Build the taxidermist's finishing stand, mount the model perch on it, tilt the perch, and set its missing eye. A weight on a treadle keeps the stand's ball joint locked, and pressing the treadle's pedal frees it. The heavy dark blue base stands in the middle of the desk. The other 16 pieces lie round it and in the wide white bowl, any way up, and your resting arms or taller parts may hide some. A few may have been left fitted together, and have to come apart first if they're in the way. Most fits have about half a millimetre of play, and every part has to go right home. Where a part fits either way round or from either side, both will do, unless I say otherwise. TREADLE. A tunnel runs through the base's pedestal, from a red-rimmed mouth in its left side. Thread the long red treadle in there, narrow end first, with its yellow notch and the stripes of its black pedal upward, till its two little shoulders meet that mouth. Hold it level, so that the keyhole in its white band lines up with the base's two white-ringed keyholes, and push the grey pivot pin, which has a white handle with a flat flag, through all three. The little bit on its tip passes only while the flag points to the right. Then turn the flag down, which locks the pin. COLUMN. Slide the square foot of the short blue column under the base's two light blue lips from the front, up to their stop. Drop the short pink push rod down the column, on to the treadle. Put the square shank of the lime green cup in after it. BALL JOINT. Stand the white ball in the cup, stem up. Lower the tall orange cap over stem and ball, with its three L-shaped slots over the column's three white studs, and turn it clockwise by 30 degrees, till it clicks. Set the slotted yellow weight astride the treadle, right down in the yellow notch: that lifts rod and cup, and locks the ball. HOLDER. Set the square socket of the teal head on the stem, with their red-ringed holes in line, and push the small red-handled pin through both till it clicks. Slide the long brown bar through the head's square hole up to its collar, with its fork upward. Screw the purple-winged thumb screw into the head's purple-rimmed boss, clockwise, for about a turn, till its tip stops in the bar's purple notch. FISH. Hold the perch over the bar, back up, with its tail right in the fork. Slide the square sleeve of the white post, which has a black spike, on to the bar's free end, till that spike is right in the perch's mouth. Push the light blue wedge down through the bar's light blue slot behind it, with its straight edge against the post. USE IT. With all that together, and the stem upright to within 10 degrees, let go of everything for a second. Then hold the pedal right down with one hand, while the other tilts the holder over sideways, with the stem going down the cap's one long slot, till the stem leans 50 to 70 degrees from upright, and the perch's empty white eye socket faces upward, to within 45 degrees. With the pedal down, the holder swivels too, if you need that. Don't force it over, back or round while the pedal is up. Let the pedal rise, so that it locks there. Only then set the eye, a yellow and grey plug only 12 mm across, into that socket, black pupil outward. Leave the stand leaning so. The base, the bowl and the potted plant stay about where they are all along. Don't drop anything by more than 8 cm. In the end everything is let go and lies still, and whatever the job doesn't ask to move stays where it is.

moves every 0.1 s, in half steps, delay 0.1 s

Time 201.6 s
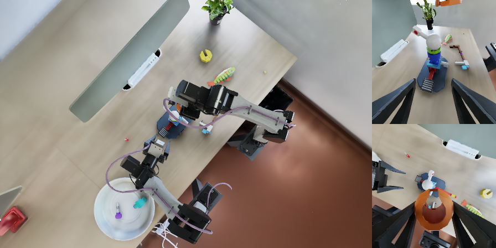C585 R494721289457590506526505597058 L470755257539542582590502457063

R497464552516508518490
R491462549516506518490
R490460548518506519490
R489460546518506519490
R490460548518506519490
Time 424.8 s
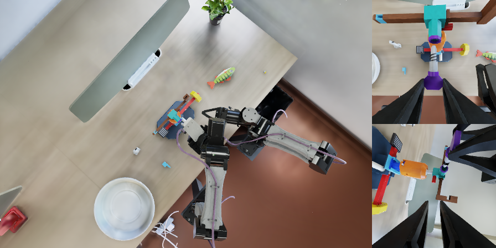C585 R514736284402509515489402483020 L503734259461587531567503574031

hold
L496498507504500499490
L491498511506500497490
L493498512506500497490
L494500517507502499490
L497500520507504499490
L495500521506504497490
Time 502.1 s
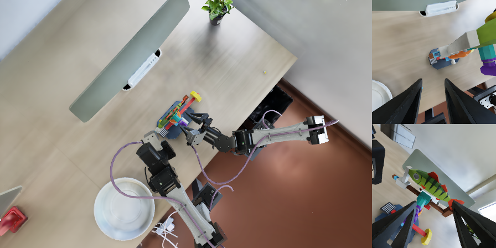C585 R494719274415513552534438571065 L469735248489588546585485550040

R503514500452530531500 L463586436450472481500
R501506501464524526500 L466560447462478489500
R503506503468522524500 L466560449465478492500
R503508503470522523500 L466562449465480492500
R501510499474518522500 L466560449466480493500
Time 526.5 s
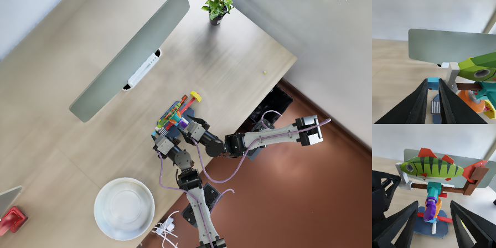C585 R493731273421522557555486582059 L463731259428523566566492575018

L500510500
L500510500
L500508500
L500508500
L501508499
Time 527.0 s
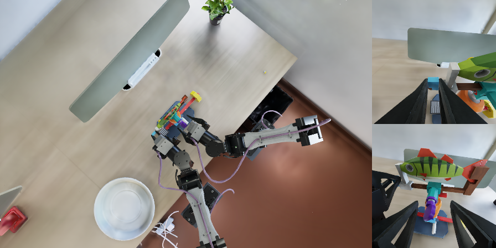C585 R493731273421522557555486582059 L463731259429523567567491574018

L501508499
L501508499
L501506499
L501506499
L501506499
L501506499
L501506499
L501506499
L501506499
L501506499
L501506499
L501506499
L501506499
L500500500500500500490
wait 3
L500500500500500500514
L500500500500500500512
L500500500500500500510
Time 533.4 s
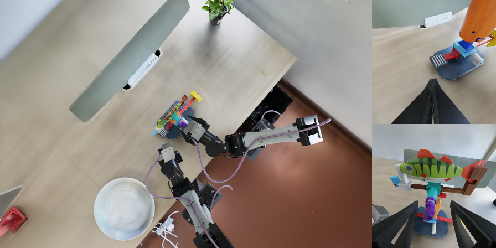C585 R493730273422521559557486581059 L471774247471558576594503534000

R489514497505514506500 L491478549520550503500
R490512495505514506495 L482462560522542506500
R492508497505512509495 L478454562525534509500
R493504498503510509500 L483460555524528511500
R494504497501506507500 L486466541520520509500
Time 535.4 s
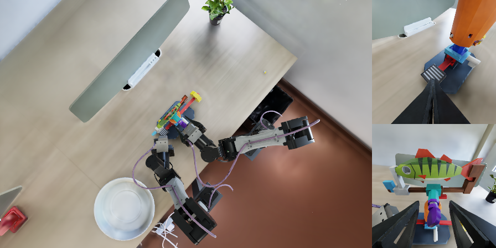C585 R491732273428513568567486573055 L467775260493550586600502507000

hold
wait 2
R494502505
R490504512
R485504516
R482502516
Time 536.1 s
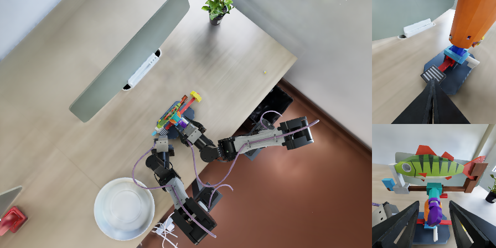C585 R490733273428514568567485573055 L467774260493550586600501507000

R481498515
R480494513
R478492512
R478488512
R480484508
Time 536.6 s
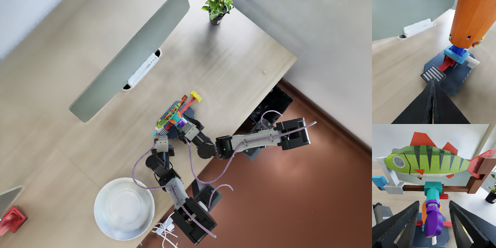C585 R488736276429515569567483573055 L467774260493550586600501507000

R484482504
R486478502498498507500
R486478502498498507500
R487478501498498507500
R489478502498498507500
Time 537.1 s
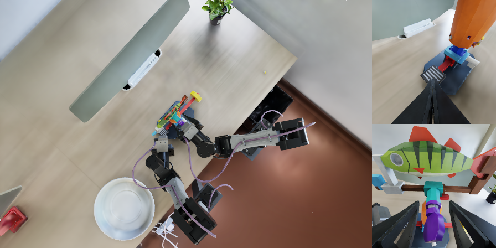C585 R487736277429515568566483573055 L467774260493550586600501507000

R490480501
R493488501
R497494500
hold
hold
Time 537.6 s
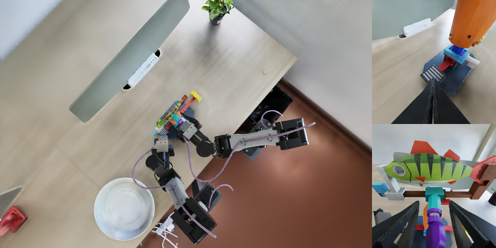C585 R486733277428514568566486574055 L467775260493550586600501507000

hold
R501500501499502499495
R501500501499502499495
R501500501500502497494
R501504501500502497494
R504506502500502497494
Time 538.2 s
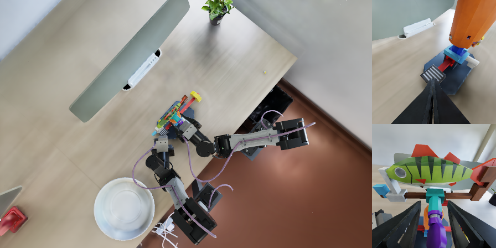C585 R486733277427514567566486574046 L467774260493550586600501507000

R503504500501502499494
R501504501500502500494
R501502501500500500494
R501502501500500500494
R501502501500500500494
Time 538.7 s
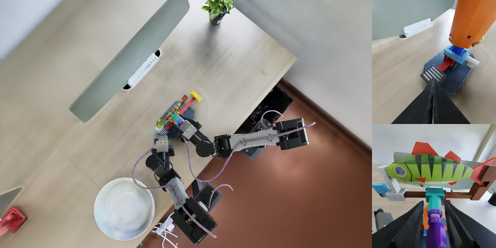C585 R486733277428514568566485574036 L467774260493550586600501507000

R501502501500500500494
R501502501500500500494
R501502501500500500494
R501502501500500500494
R503502500500500500494
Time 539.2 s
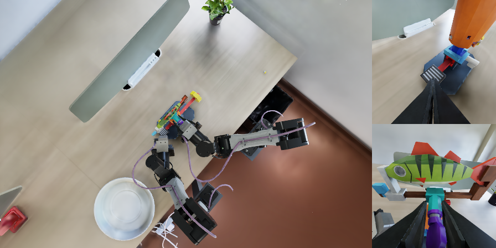C585 R486733277428514568566485574026 L467774260493550586600501507000

R501502499500500500494
R501502499500500500494
R501502499500500500494
R501502499500500500495
R501502499500500500507
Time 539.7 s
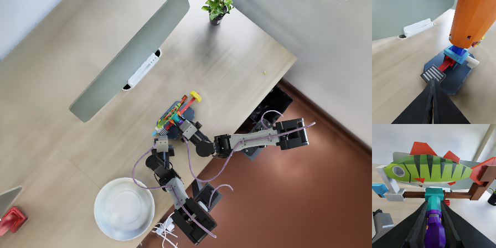C585 R486733277428514568566485573022 L467774260493550586600501507000

hold
hold
hold
hold
L500504508
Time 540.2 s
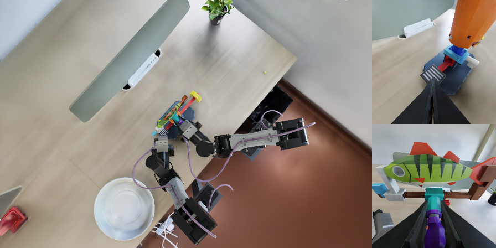C585 R486733277428514568566486573022 L467774260493550586600501507000

L501508516
L499512523
L496516528
L491520522
L490520515
L490522510
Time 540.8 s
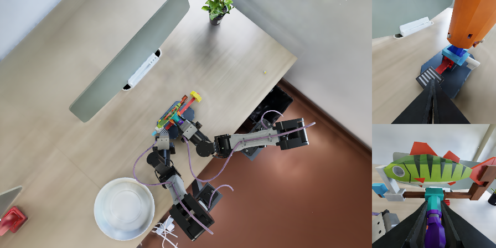C585 R486733277428514568566486573022 L469777263495551586600500506000

L491524508
L494528505
L496532504
L500538497494496497500
L505546490492496494500
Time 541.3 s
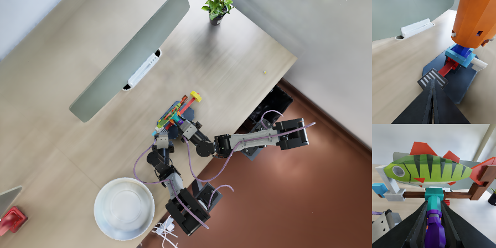C585 R486733277428514568566486573022 L467778265493547588600503506000

L507546488489496491500
L509550483486496491500
L512556481485496490500
L512560478483496488500
L514564476482494487500
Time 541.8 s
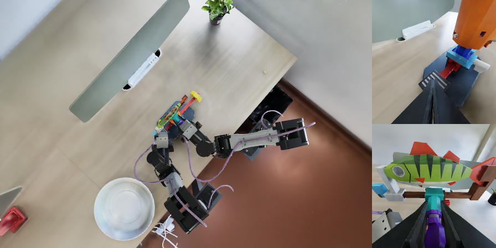C585 R486733277428514568567486573022 L466778265493546588600504506000

L516570474479494487500
L517572471478494485500
L517572471478494485500
L518570469478494485500
L518568469478494485500
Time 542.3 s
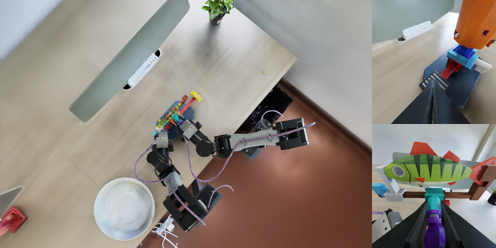C585 R486733277428514568567486573022 L466779266493545589600504506000

L519568471478496485500
L519568471478496485500
L519568471478496485500
L519564471479496487500
L515550475483496488500
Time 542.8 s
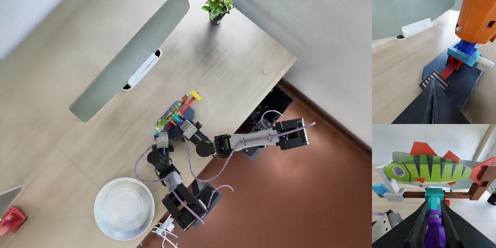C585 R486734277428514568567485573022 L466781265492547588600504507000

L515548475483496488500
L515548475482496487500
L515550475482496487500
L515552478483496488500
L515552478483498488500
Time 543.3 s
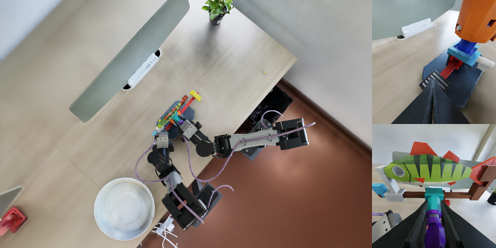C585 R486734277428514568567485573022 L466781265492546588600504507000

L515552478483498488500
L516552476482498487500
L518552475482498487500
L518552475481498485500
L516552474481498485500
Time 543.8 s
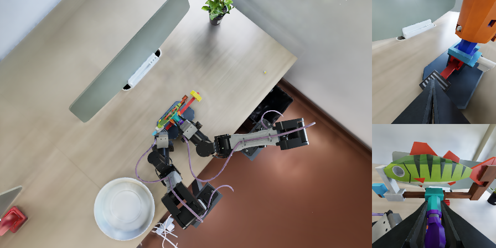C585 R486734277428514568567485573022 L466781265492545589600504507000

L518552475481498485500
L518552475481498485500
R496498504495498494490 L518552475481498485500
R491496508489498488490 L518552475481498485500
R488496508486498485490 L518552475481498485500
R488496511484496482490 L518552475481498485500
R491498511481496482490 L518552475481498485500
R491498511479496484490 L518552475481498485500
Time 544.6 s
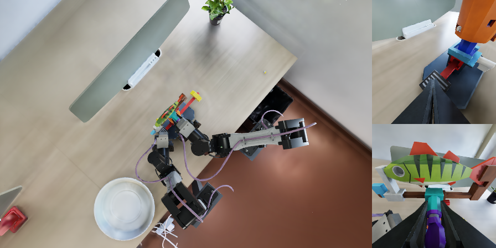C585 R484733278430524567565484574022 L466781265492545589600504507000

R493500512478496482490 L518552475481498485500
R491500511478496482490 L518552475481498485500
R491500511478498482490 L518552475481498485500
R488502511478498482490 L518552475481498485500
R487504512478500482490 L518552475481498485500
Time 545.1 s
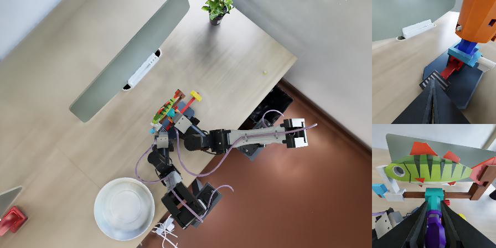C585 R483732280432539562562485577022 L466781265492545589600504507000

R487504512478500485490 L518552475481498485500
R487506512478498485490 L518552475481498485500
R487506512478498485490 L518552475481498485500
R488506511479498484490 L518552475481498485500
R488508511478500482490 L518552475481498485500
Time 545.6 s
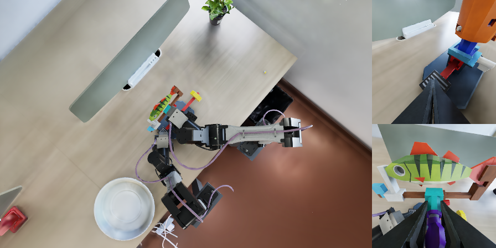C585 R481732283437553556560487579022 L466781265492545589600504507000

R488508511478500482490 L518552475481498485500
R488510511479500484490 L518552475481498485500
R490510510478498482490 L518552475481498485500
R490512510478498482490 L518552475481498485500
R490512510478498482490 L518552475481498485500
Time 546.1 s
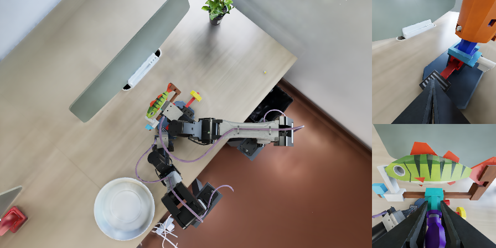C585 R478733285444567549558490581022 L466781265492545589600504507000

R491512508476500484490 L518552475481498485500
R491514508475500482490 L518552475481498485500
R491514508476500484490 L518552475481498485500
R493514507478498482490 L518552475481498485500
R494514505477498481490 L518552475481498485500
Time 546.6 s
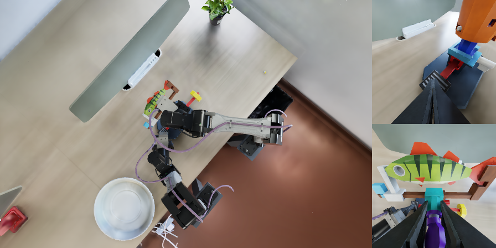C585 R476734287451577541557493582022 L466781265492545589600504507000

R494514505478498482490 L518552475481498485500
R494516505476498484490 L518552475481498485500
R496516504475498482490 L518552475481498485500
R496516504476498484490 L518552475481498485500
R497516503477498481490 L518552475481498485500
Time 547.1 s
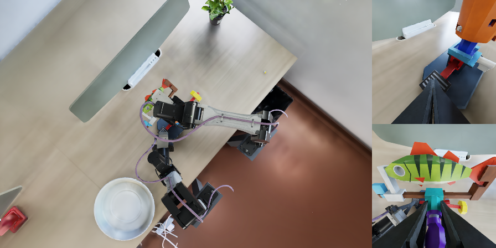C585 R474736290459586531557497582022 L466781265492545589600504507000

R497516503477498481490 L516552474481498485500
R497516500477498481490 L518552475481498485500
R500514494485500484490 L518552475481498485500
R503508489493502487490 L518552475481498485500
R505504487500504489490 L518552475481498485500
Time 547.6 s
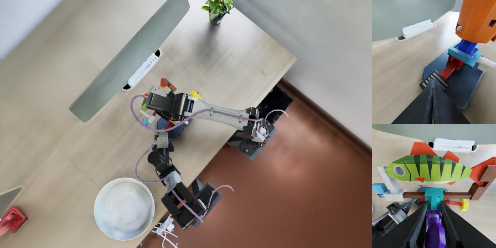C585 R472738291469592522557500582022 L466781265492545589600504507000

R505504490505508487490 L518552475481498485500
R504504493509510486490 L518552475481498485500
R503506494512512486490 L518552475481498485500
R504506496509510489490 L518552475481498485500
R507504499506506492490 L518552475481498485500
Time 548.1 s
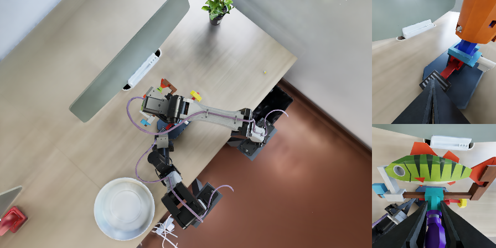C585 R472738291474593527560494580022 L466781265492545589600504507000

R507504499503504494490 L518552475481498485500
R506504500503504494490 L518552475481498485500
R506504500502502496490 L518552475481498485500
R504502499 L518552475481498485500
R504502499 L518552475481498485500
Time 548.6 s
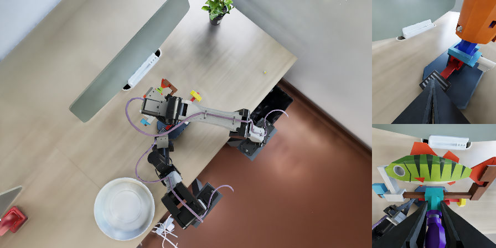C585 R472738290476593528562492578022 L466781265492545589600504507000

L518552475481498485500
L518552475481498485500
L516552474481498485500
L516552474481498485500
L515542478482498487500
L513532479483498488500
L512524481485498490500
L511514482488498490500
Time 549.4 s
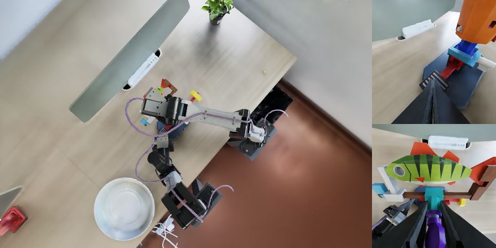C585 R472738290476593529562491578022 L466781265492545589600504507000

L509506486490500493500
L506496489492500494500
L505494490493500496500
L503492492493500496500
L503492494493500496500
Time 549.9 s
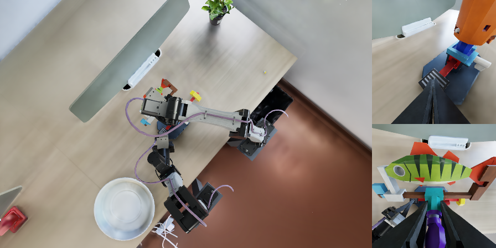C585 R472738290476593529562491578022 L467779264492548588600503507000

R503504500 L502492496494500497500
R503504500 L502490496
R503504500 L500486497
R501504499 L499478499
R501504499 L497472500
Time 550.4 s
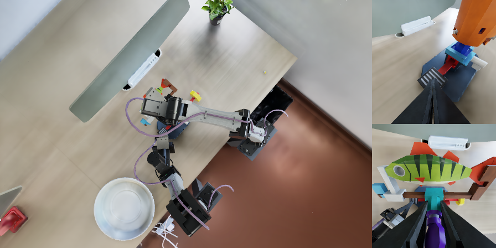C585 R472738290476593529562491578022 L467779263493550586600501508000

R501504499 L496464504
R501504499 L493456507
R503504500 L490458510504500504500
R501504499 L488458514508500506500
R501504499 L485458516510500507500
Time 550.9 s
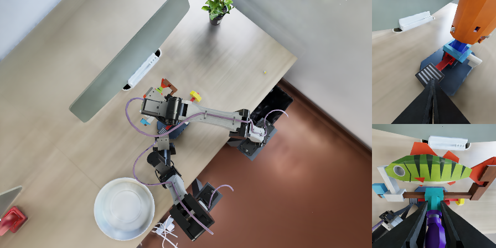C585 R472738290476593529562491578022 L469778261495554584600497508000

R501504499 L484458518511502509500
R501504499 L484458518512502510500
R501504499 L485458519512502510500
R503504500 L487460518512502510500
R503504500 L488464517511502509500
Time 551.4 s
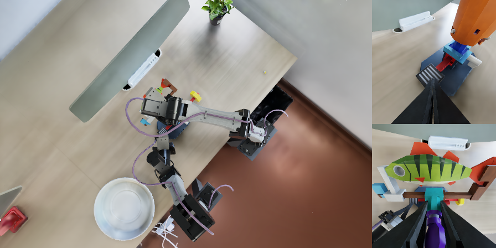C585 R472738290476593529562491578022 L468776262494553584600498508000

R501504499 L493476510508502506500
R503504500 L497488506506502503500
L500494503
R501504499 L503496503
R501504499 L503498503
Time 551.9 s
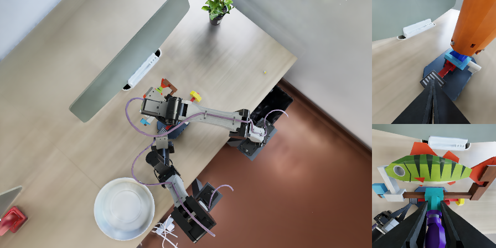C585 R472738291476593529562491578022 L467774263493551586600500508000

R503504500
R503504500
R501504499
R504504499 L501504499
R503502497 L500504497
R503504497 L501504499
R504502499 L501504499
R504502499 L501504499
R504504499 L500504497
R504502499 L501504499
R503504497 L501504499
R504504499
R501502499
R500500500500500500490 L500504497
R500500500500500500514 L501504499
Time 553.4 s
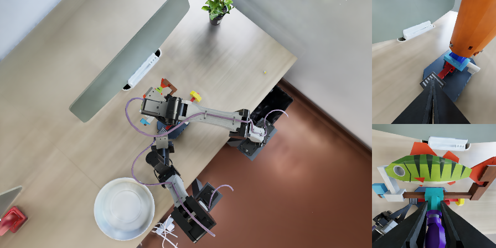C585 R472738291476592530562491578022 L467773264494550587600501507000

hold
hold
R481486504501500510490 L500504497
R479482504502500514489 L500504497
R480482505504500513493
